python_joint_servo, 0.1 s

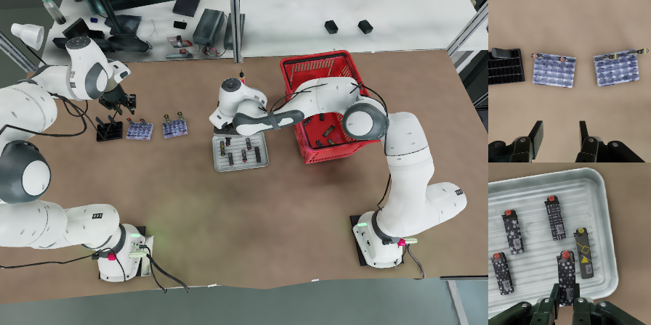R joints 19 60 46 -77 -42 123 -105, 454 73 68, -2 11 -99, 6 99 11, 19. L joints 7 -8 -14 -133 -1 126 -6, 485 479 251, 0 0 -100, 2 -100 0, 44. Camera -175 15 1166, 41 -1 -91, -5 -100 -1
right.servo_j([0.336, 1.050, 0.805, -1.342, -0.731, 2.152, -1.833])
right.gripper.move(0.019)
left.servo_j([0.115, -0.140, -0.242, -2.329, -0.021, 2.192, -0.113])
left.gripper.move(0.044)

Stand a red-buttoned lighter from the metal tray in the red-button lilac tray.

right.servo_j([0.207, 0.989, 0.928, -1.424, -0.556, 2.235, -1.679])
right.gripper.move(0.000)
left.servo_j([0.110, -0.153, -0.244, -2.337, -0.029, 2.193, -0.104])
